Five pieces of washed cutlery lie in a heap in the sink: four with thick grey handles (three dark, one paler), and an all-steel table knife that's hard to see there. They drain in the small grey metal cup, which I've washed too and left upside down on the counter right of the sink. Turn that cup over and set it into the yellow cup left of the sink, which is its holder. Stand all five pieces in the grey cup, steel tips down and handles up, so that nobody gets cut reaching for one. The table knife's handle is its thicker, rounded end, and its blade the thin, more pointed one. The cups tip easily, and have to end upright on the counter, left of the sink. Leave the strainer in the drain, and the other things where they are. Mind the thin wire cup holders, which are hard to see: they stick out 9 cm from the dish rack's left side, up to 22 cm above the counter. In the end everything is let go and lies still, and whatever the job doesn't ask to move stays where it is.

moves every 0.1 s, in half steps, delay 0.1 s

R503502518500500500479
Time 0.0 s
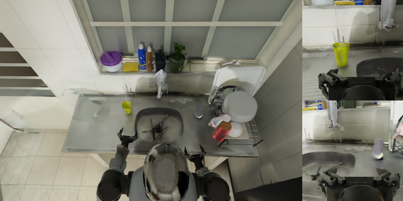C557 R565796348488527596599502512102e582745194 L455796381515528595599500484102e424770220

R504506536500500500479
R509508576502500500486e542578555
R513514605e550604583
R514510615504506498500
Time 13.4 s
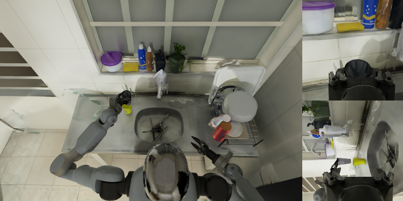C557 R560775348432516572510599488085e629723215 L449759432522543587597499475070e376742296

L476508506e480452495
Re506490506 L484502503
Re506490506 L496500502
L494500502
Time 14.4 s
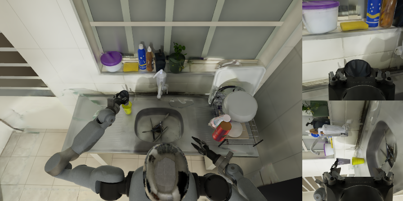C557 R560775348432516571511599487085e631720217 L446760433522543588597500476070e374737295

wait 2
L500512500
L502524498
L504558496
L506580498e500504498
L504594496e502508498
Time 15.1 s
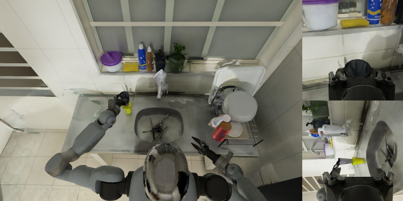C557 R560775348432516571511599487085e631720217 L447769433522542588597499476070e374738295

L500590498
L500580498
L502572496
L500554498
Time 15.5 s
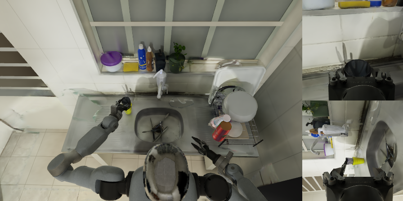C557 R560775348432516571511599487085e631720217 L446784433521543588597500477070e375741294

L502550498
L500534498
L502526498
L502512498498502500521
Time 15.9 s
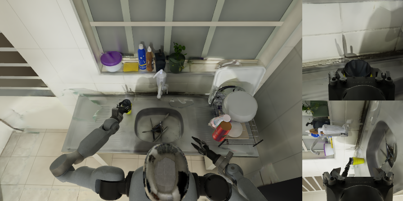C557 R560775348432516571511599487085e631720217 L446791433521543588597500477070e376743294

L504508498498502500521
L502504498500500500517
L502502498500500500505
L502504498
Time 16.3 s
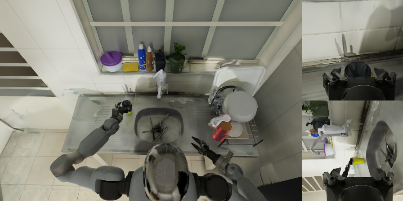C557 R560775348432516571511599487085e631720217 L446791433522543588597500476089e376743294

L502506498
L502504498
L502504498
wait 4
L495494482
L492488466
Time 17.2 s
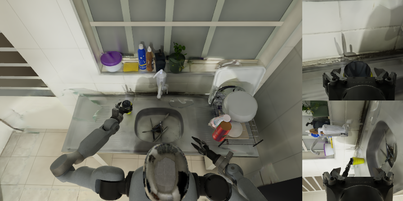C557 R560775348432516571511599487085e631720217 L446792431522544587597500476089e374740292

L485472431494506504500
L483462401489512511500
L519468394481524519500
L561486396474534524500
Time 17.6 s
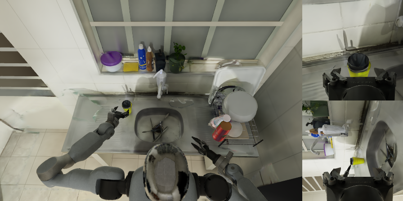C557 R560775348432516571511599487085e631720217 L444788414524554581594506468089e369728288

L596504435472534526460
L616518472472532526460
L629526487474532524460
L619542488468536534468e560356706
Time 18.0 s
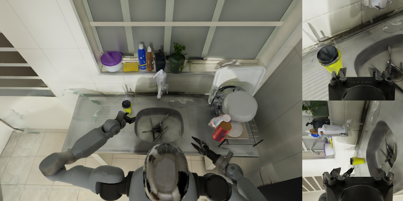C557 R560775348432516571511599487085e631720217 L464791404531571563584510447048e373725300

L629566483463544543480e609304741
L623580485460548553490e660280756
L598598493458550561500e712270748
L567606509463548567500e760282717
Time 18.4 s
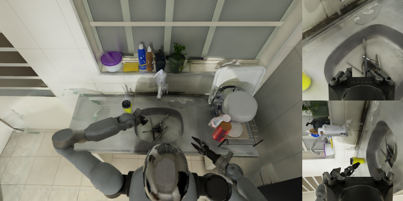C557 R560775348432516571511599487085e631720217 L494804395535587535565504424028e394708331

L534612530468542562500e780334661
L529604540475534548500e768418600
L528592532480524533500
L529582520482520525500
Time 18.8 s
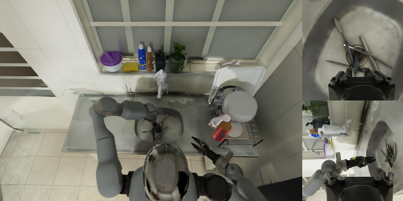C557 R560775348432516571511599487085e631720217 L504826395508599507539503408028e438688357

L519558517487514515500
L511534519495508508500
L499514518
L502504506
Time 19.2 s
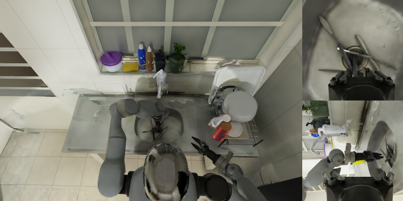C557 R560775348432516571511599487085e631720217 L508835396501600499531499405028e457693360

L496498506
L498498504
L498498504
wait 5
L504516504500500500495
L509534507500500500495
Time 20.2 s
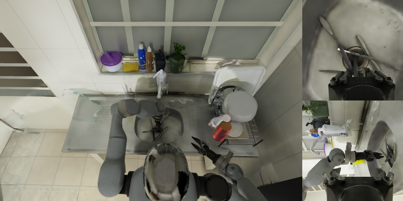C557 R560775348432516571511599487085e631720217 L507836398501600500532500405027e459696360

L512558503
L510566505500498500500
L506556502
L502540502
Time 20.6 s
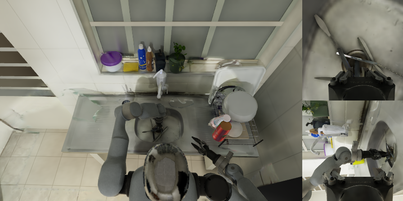C557 R560775348432516571511599487085e631720217 L509848399501600499532499405024e462703361

L502524502
L506516500
L506508500500500500476
L506504496500500500476
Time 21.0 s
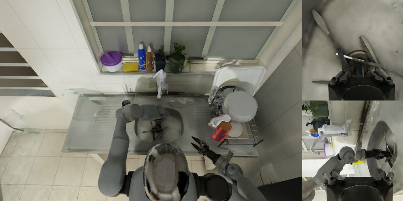C557 R560775348432516571511599487085e631720217 L509851399500600500532500405014e462708361

L506502496500500500486
L504502494498500500486
L504502494498500500486
L506502496
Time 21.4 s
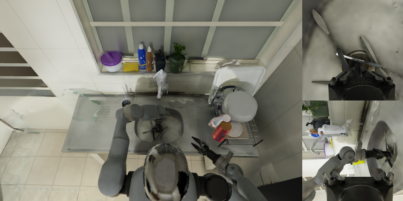C557 R560775348432516571511599487085e631720217 L509851399500600500533500405014e462708361

L504502496
hold
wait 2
L494494496
L485486493
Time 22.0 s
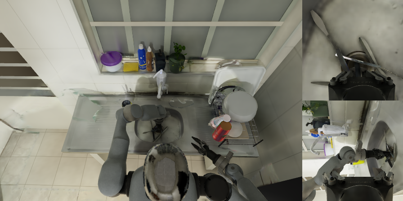C557 R560775348432516571511599487085e631720217 L509851399500600500532500405014e461706361

L486456497504498496490
L494428500507498489490
L496400500518494477490
L494386496526490466490
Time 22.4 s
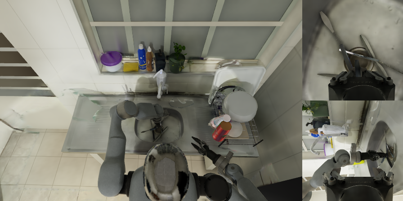C557 R560775348432516571511599487085e631720217 L507838401509599509536505407014e448697359

L479380489525490462490
L477382490527492460490
L468384498529490460490e351448428
L464386500529490460490
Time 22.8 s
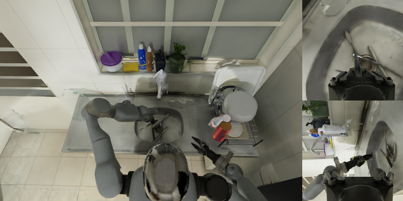C557 R560775348432516571511599487085e631720217 L501813404535588532546514413014e417683349

L458386503529490462490
L458386505527490462490
L461384509529490460490e370536387
L459384513529488460490e382556382
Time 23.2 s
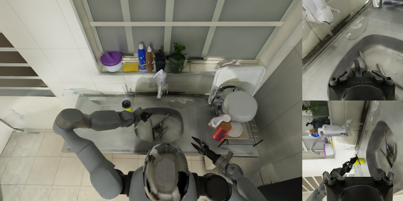C557 R560775348432516571511599487085e631720217 L491788407554565554557518420014e391683329

L459384515529486458490
L459382519531488460490
L448392526531488460490
L440398532531488460490e458556419
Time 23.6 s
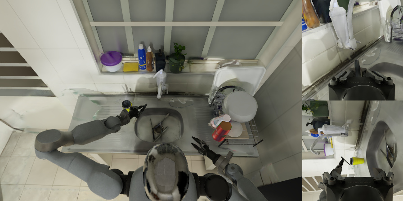C557 R560775348432516571511599487085e631720217 L482763411563532570570516430014e374693308

L425412543529486462490e474550444
L416420554531486462490
L406436565531486462490
L399452571529486462490
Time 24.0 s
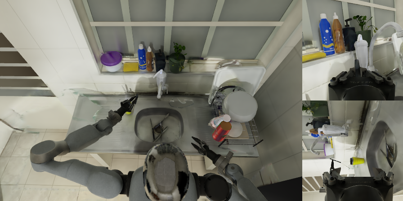C557 R560775348432516571511599487085e631720217 L466746421561495579579508440014e370703301

L406468569528488468490
L416482564524488472490e502620496
L433492549517490479490
L440488538515492483490e504602478
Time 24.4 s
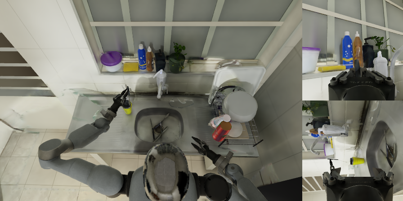C557 R560775348432516571511599487085e631720217 L454741431554472580583501445014e371713304

L454494525509492489490e503564484
L473498512504494496490
L494494502
L500496500
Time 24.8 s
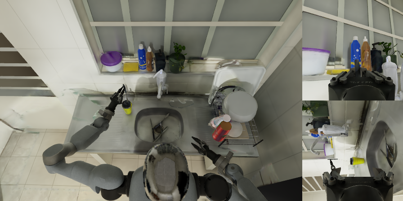C557 R560775348432516571511599487085e631720217 L448741434549467580585499447014e372723302

hold
hold
L500494500
L500496500
L500496500
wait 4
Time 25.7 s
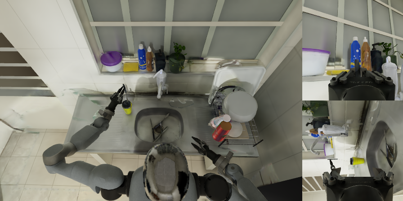C557 R560775348432516571511599487085e631720217 L448740434549466580585499447015e372724302

hold
L502510504500498506490
L503520508501496510490
L501550510503492514490
L503574510503492516490
L498594504499494508490
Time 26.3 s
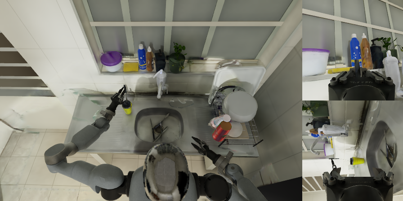C557 R560775348432516571511599487085e631720217 L450749436550469581586510451015e374729303

L492592499
L489592493
L488584495
L488568497
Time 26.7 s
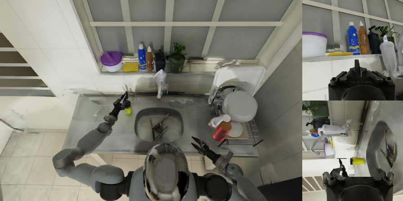C557 R560775348432516571511599487085e631720217 L450765434549469581587511451015e378743300

L488560497
L490550499e527556478
L492548499
L492536499
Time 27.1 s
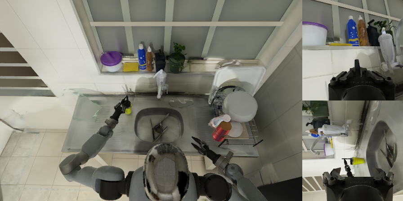C557 R560775348432516571511599487085e631720217 L449775434549469582587510452015e383754296

L494524498e519532483
L498512498500500500526e513526485
L496508498498500500526
L496504500498500500521
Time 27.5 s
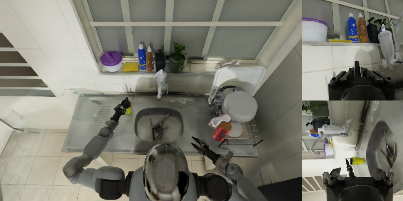C557 R560775348432516571511599487085e631720217 L448778434549470582587511452034e386759294

L498504500500500500506
L500504500
L500504500
hold
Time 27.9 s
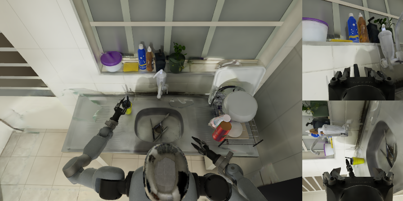C557 R560775348432516571511599487085e631720217 L448778434549470582587511452039e385758294

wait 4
L491496485
L482490469
L462476438492500505500e453454433
L452462411485502509500e432412410
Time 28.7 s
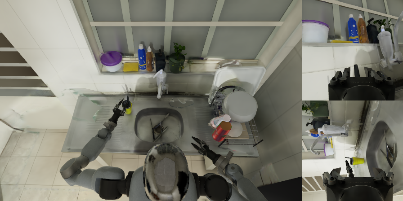C557 R560775348432516571511599487085e631720217 L443777427549473583587511452039e380750289

L491480398475508518500
L539506397466512524500
L587540422462514525491
L615560452462514527491e494478498
